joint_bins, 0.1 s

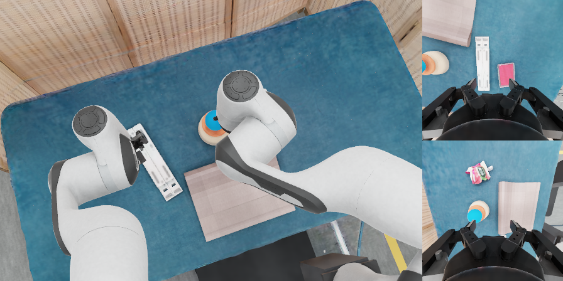R joints 2 9 25 -121 -5 129 72, 505 4 216, 1 0 -100, -100 -6 -1, 85. L joints 12 6 -6 -131 1 137 122, 523 302 170, 0 0 -100, -32 95 0, 80. Camera 250 125 1206, 24 -6 -97, -25 -97 0

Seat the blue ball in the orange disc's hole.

done
